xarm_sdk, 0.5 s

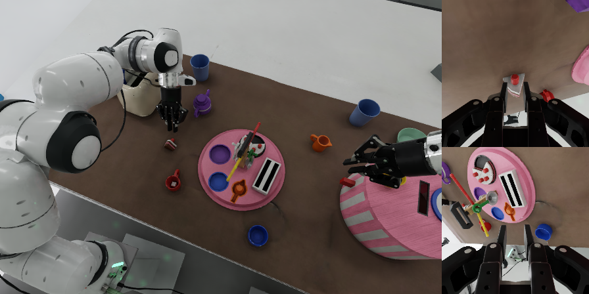R 472 -228 294, 0 54 -84, -45 -75 -49, 23. L 520 346 53, -60 -17 -78, -5 -97 25, 24. Camera 151 -4 859, 40 16 -90, 36 -93 -1
right.set_servo_cartesian([472.3, -228.4, 293.8, -150.0, 13.9, -22.9])
right.set_gripper_position(228)
left.set_servo_cartesian([519.6, 345.8, 53.3, 162.3, 34.5, -13.2])
left.set_gripper_position(234)

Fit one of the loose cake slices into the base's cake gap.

right.set_servo_cartesian([480.7, -304.5, 328.9, -159.8, -4.5, -8.8])
right.set_gripper_position(226)
left.set_servo_cartesian([517.7, 346.8, 50.0, 162.2, 34.6, -14.0])
left.set_gripper_position(229)
